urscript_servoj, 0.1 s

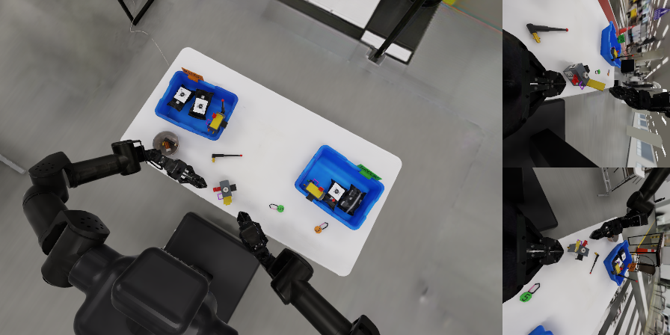R joints 117 -107 -75 -143 -58 24 -16, 261 -52 136, 33 62 -71, 89 -46 1, 0. L joints -11 64 -51 -92 26 -20 -48, 283 157 61, 1 -87 -50, -100 -2 1, 0. Camera 292 -82 1152, 15 9 -98, 52 -85 0
servoj([2.0334, -1.8717, -1.3070, -2.4898, -1.0178, 0.4155, -0.2849]) # right
rq_move(255) # right
servoj([-0.1942, 1.1178, -0.8878, -1.6012, 0.4620, -0.3552, -0.8373]) # left
rq_move(255) # left

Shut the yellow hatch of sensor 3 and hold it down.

servoj([2.0458, -1.8981, -1.3032, -2.4967, -1.0369, 0.4222, -0.3309]) # right
servoj([-0.2019, 1.1061, -0.8896, -1.5796, 0.4582, -0.3658, -0.8509]) # left
